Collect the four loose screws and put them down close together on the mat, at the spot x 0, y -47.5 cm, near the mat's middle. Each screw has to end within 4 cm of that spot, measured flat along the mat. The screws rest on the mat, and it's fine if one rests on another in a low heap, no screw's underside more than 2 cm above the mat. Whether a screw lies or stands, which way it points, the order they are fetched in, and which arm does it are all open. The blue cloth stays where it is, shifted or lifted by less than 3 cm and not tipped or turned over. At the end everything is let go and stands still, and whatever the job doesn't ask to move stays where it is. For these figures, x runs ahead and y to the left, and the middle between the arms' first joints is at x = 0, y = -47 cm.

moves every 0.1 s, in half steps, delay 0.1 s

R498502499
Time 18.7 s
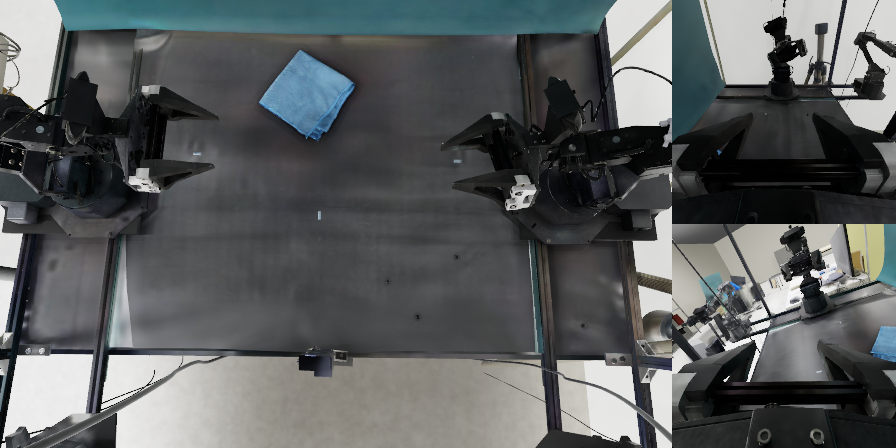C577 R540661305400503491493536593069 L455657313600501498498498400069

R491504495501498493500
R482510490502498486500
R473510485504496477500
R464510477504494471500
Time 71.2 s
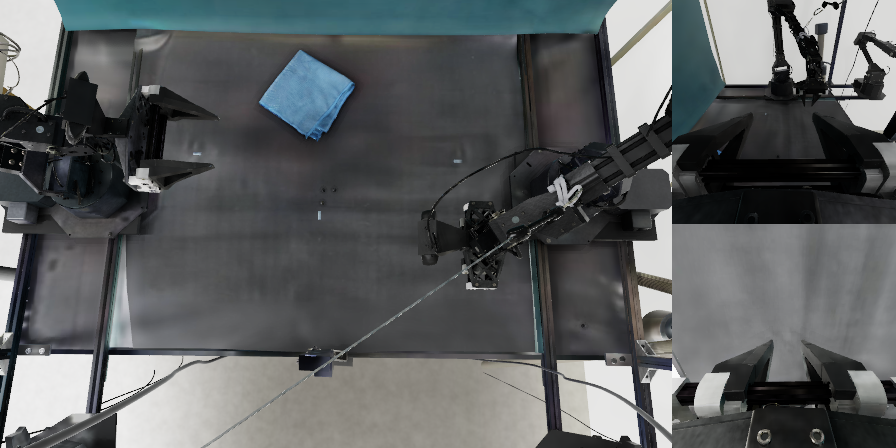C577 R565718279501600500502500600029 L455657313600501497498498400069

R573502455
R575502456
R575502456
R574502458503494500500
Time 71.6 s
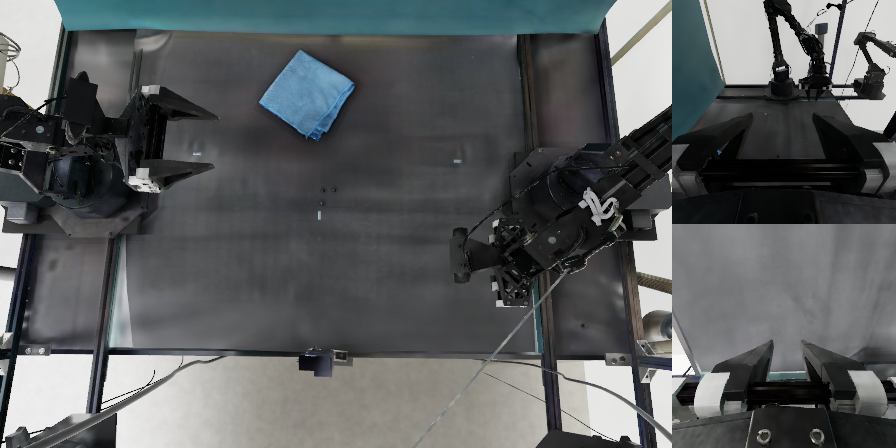C577 R577718271500600500502500600029 L455657313600501497498498400069

R575504459503494500500
R575504459503494500500
R574504461503494500500
R574504461503494500500
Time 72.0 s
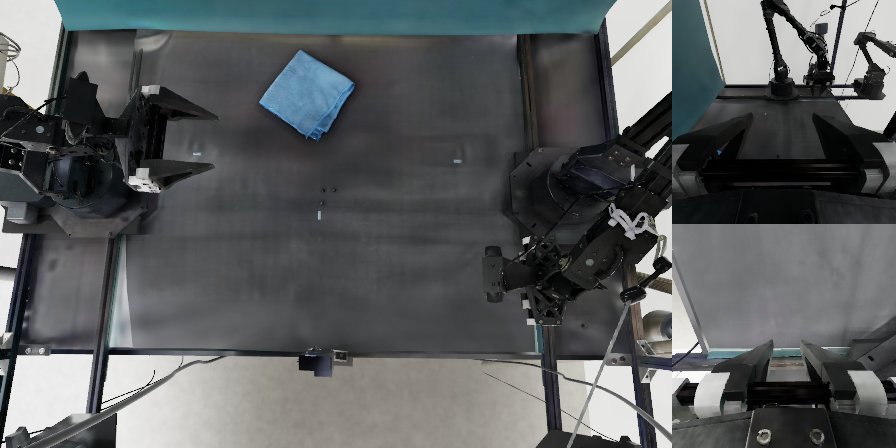C577 R590718264500600500502500600029 L455657313600501497498498400069

R574504458500494500500
R572504457502494501500
R569502451500494500500
R569500451500494500500
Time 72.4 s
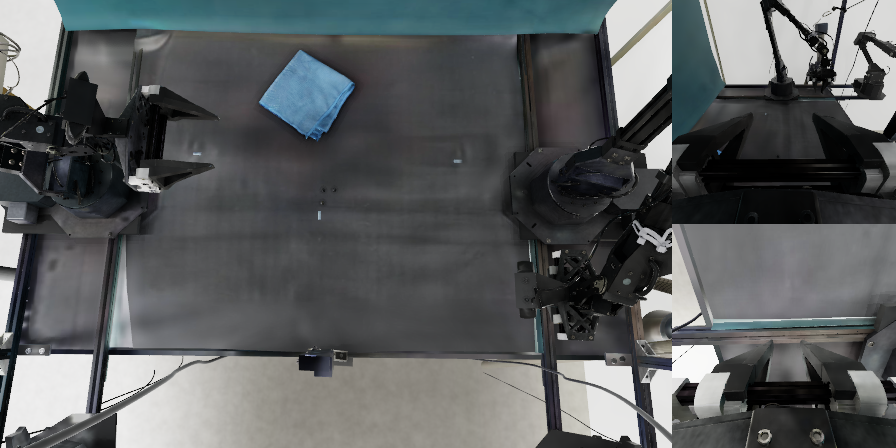C577 R602718258500600501502499600029 L455657313600501497498498400069

R546500466
R542502470
R540502469
R544502467
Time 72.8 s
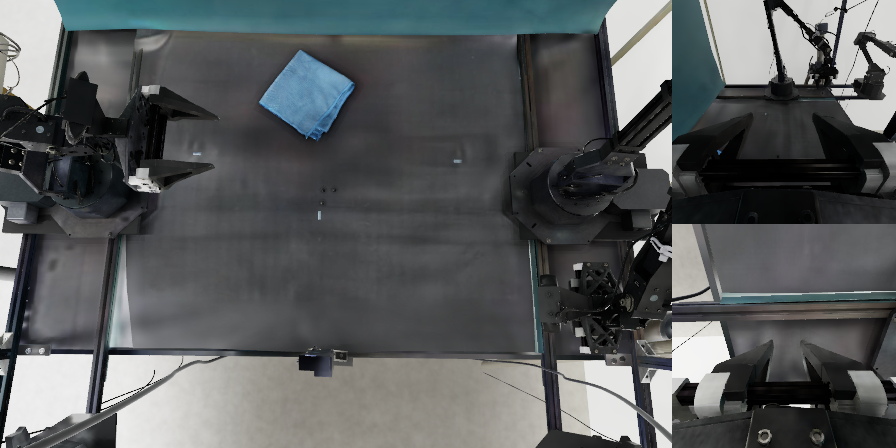C577 R610718253500600501502499600029 L455657313600501497498498400069

R532502475
R527506478
R523510480
R523510480
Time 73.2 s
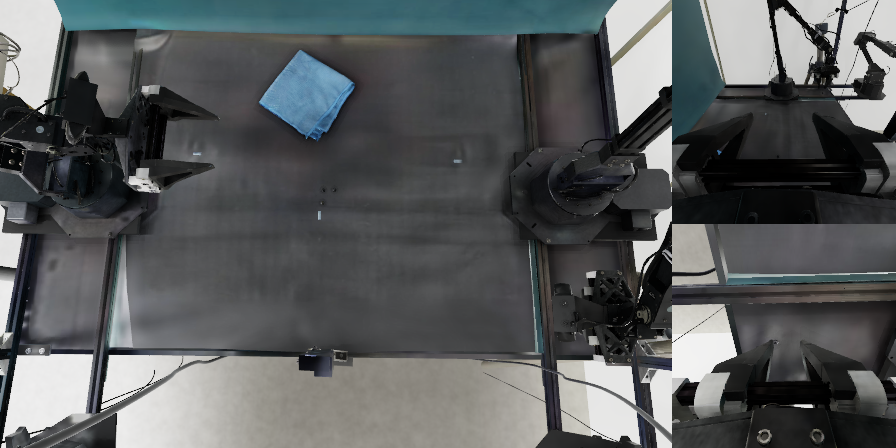C577 R615719250500600501501499600029 L455657313600501497498498400069

R520508483
R520508483
R520508483
R519508485
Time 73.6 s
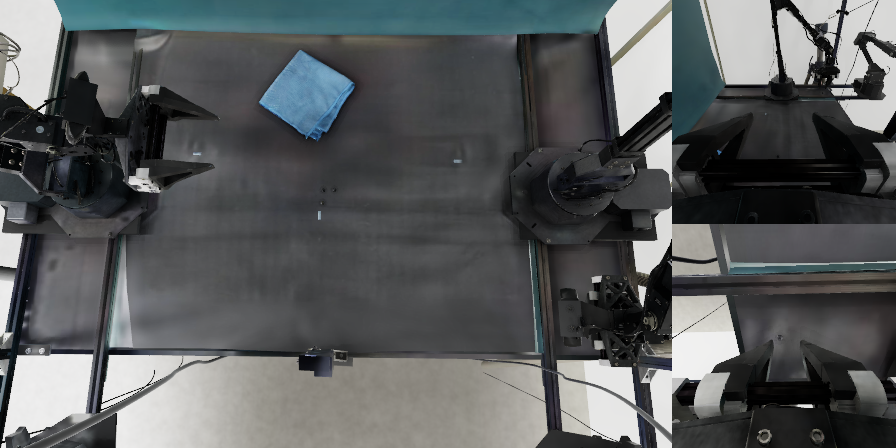C577 R617721249500600501501499600029 L455657313600501497498498400069

R517506486
R512504489
R509502489
R505502491
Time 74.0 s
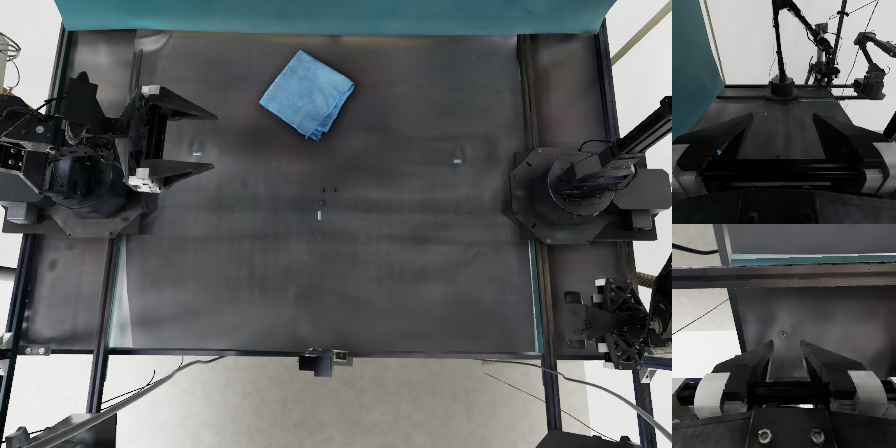C577 R619721248500600501501499600029 L455657313600501497498498400069

R505502491
R507502492
R507502492
R505500494
hold
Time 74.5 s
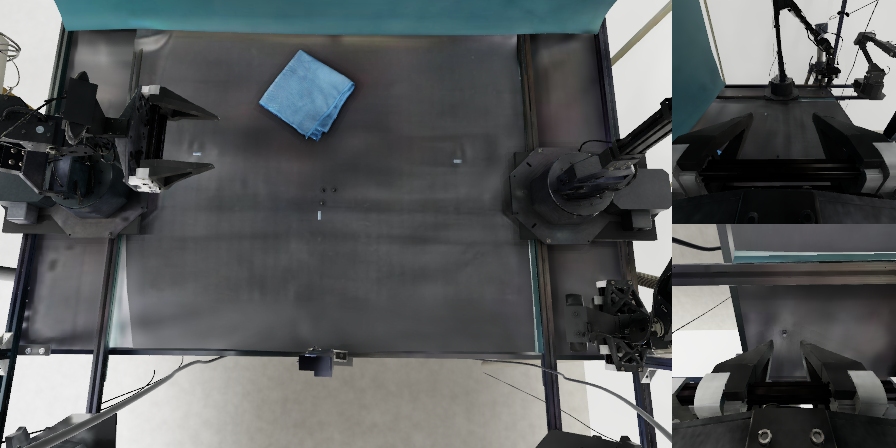C577 R619721247500600501500499600029 L455657313600501497498498400069

hold
hold
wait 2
R503522500
R508544499
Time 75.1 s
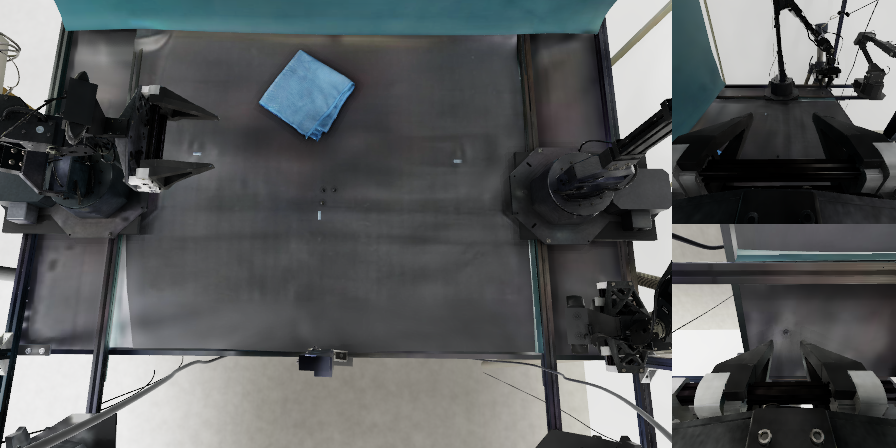C577 R620723246500600500499500600029 L455657313600501497498498400069

R506548502
R502540510
R499530510
R498524511
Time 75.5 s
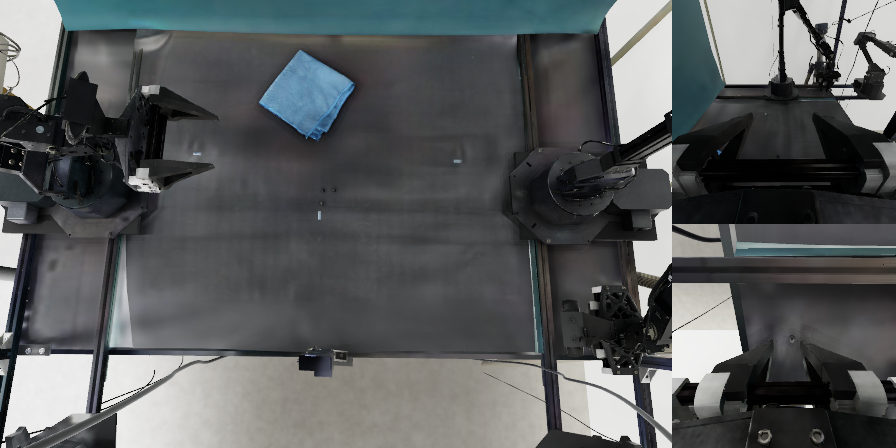C577 R621728245500600499499501600029 L455657313600501497498498400069

R498518511
R499512513
R498510514504500501495
R498508514504500501495
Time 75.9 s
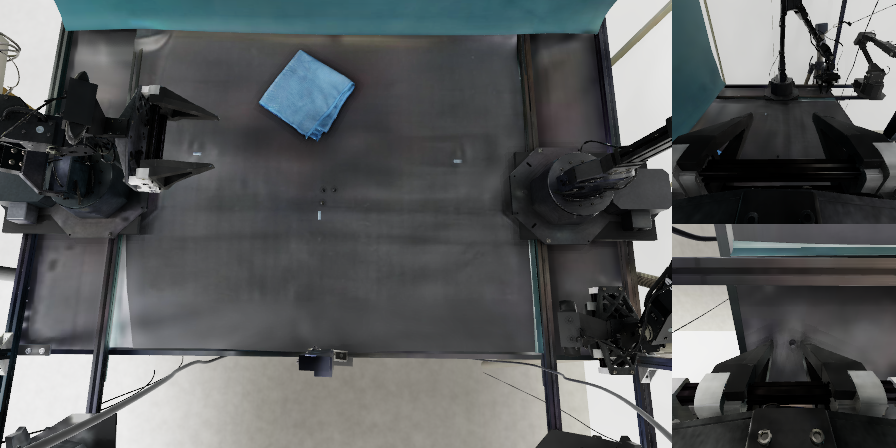C577 R621730245500600499499501600027 L455657313600501497498498400069

R499508513503502500495
R498508511503502500495
R498508511503502500495
R499506510503502500495
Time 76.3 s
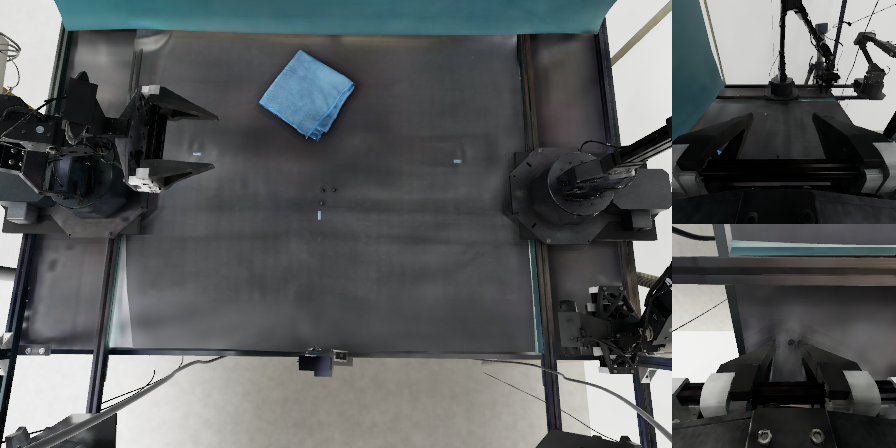C577 R621730245500600500499500600021 L455657313600501497498498400069

R498506509503502500495
R498506509503502500495
R498506509503500500495
R498508511503500500495
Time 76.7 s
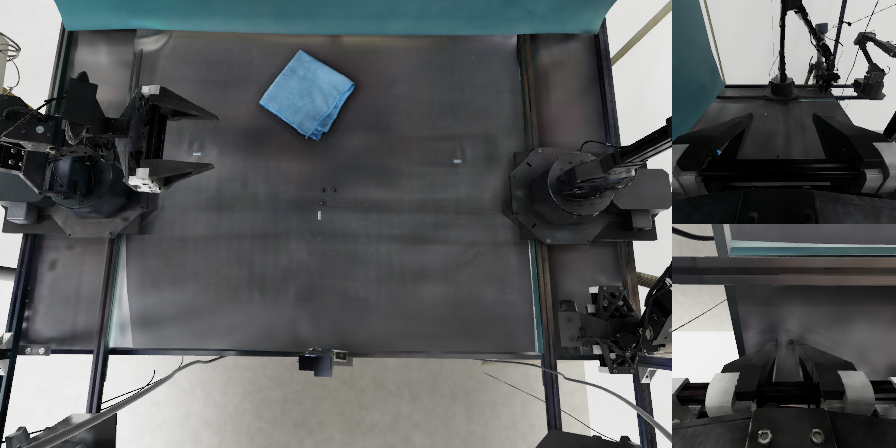C577 R621730245500600500499500600016 L455657313600501497498498400069

R496508510503502500495
R498506509503502500495
R498504509503500500495
R498506511503500500495
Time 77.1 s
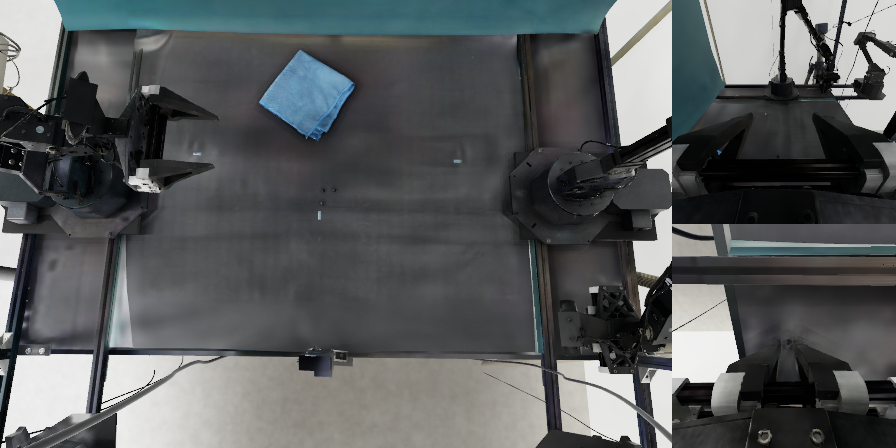C577 R621730246500600500499500600010 L455657313600501497498498400069

R498504509503500500495
R498504509503500500495
R496506510503500500495
R496506510503502500495
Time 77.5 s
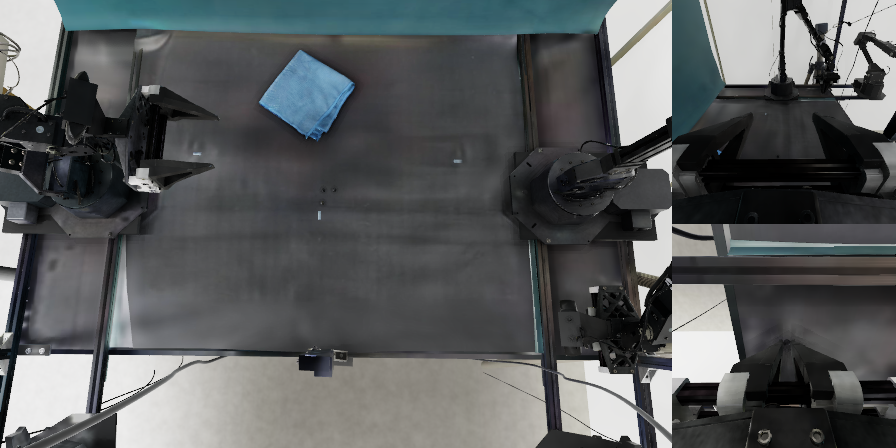C577 R621730246500600500499500600006 L455657313600501497498498400069

R498504509503500500508
R498498509
R498492509
R498468509
R499442504
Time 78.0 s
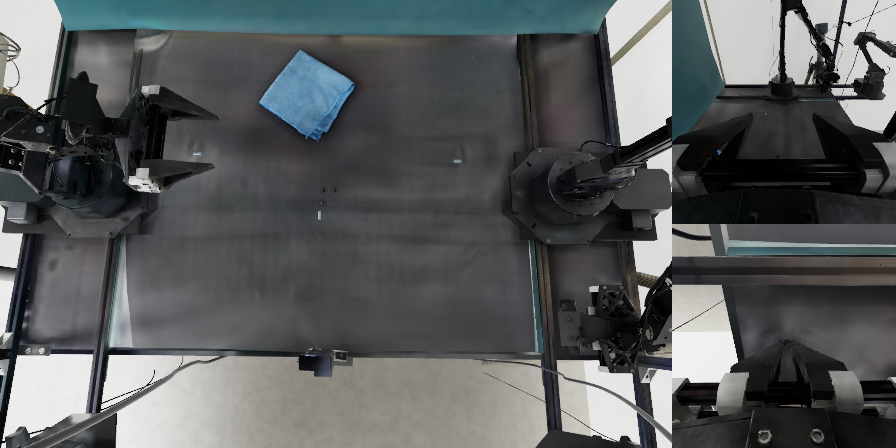C577 R621729247500600502499498600006 L455657313600501497498498400069

R498448499
R498470493
R499484492
R498488493
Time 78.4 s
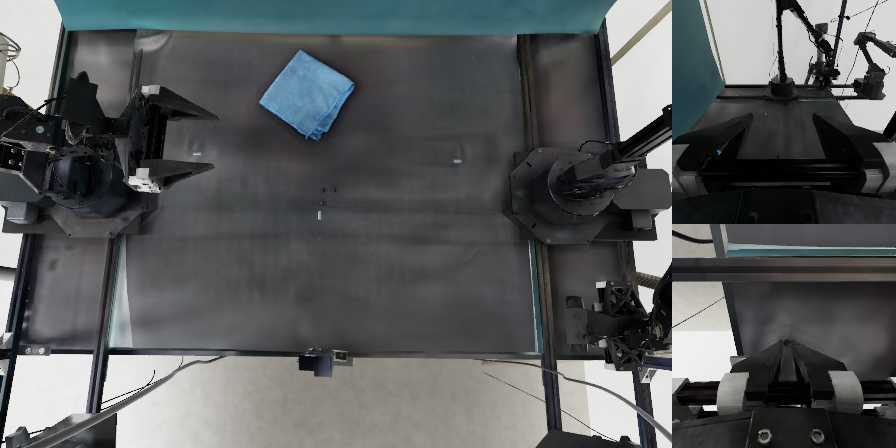C577 R620724248500600503499497600006 L455657313600501497498498400069

R499488492
R499488492
R498492493
R498496496
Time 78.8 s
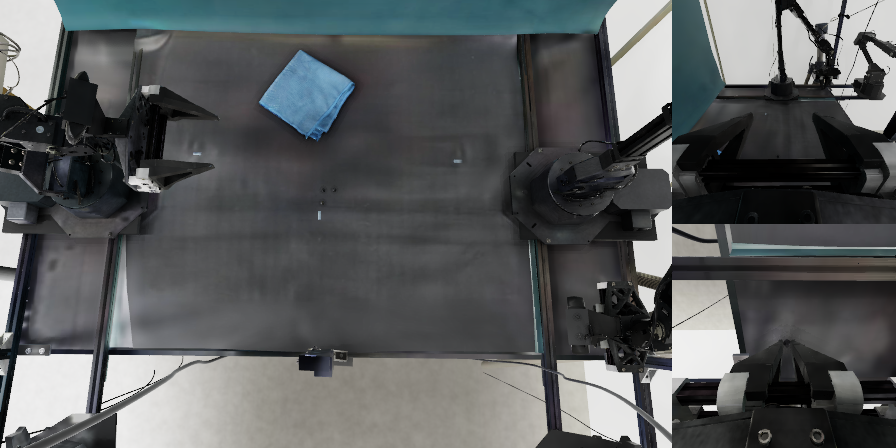C577 R621723247500600502499498600006 L455657313600501497498498400069

hold
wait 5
R485482508
R466464518
R445468529
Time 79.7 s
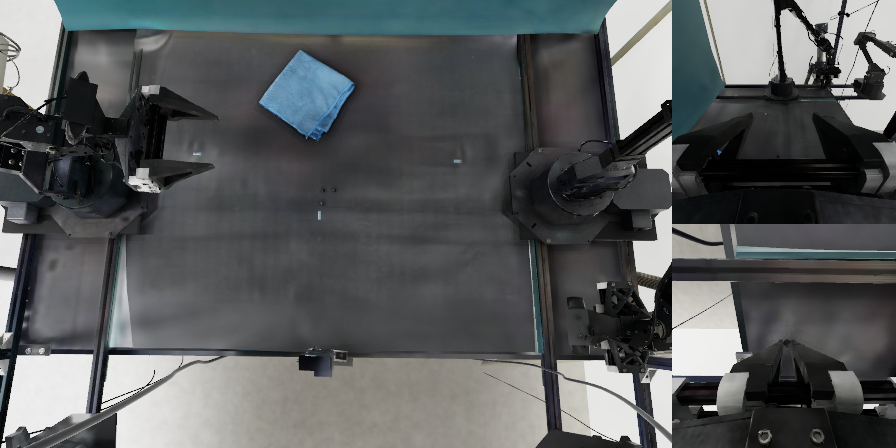C577 R618720247500600500498500600006 L455657313600501497498498400069

R435482539
R430500547
R429506552
R430508550
